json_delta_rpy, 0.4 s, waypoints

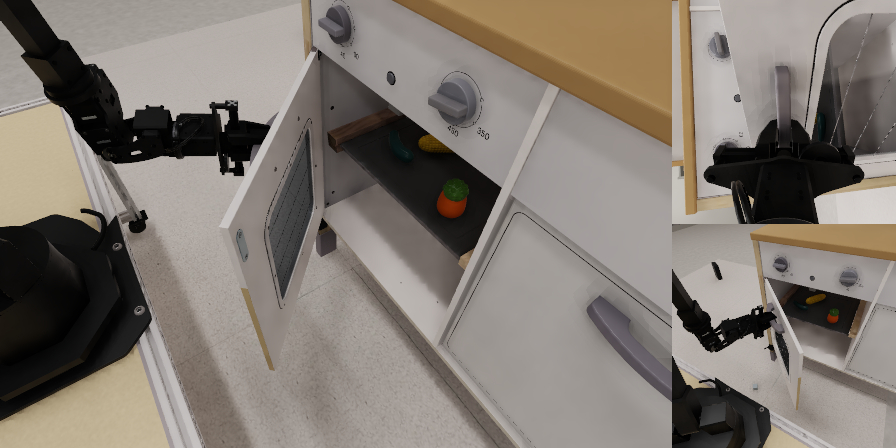R 284 46 451, 90 -41 -11, -8 8 -99, 12. Camera 151 -314 742, 35 54 -76, 84 -54 0

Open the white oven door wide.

{"arm": {"position": {"x": -27.2, "y": 67.0, "z": -0.2}, "rotation": {"roll": -1.0, "pitch": 0.4, "yaw": -7.9}, "grip": 0.00}}
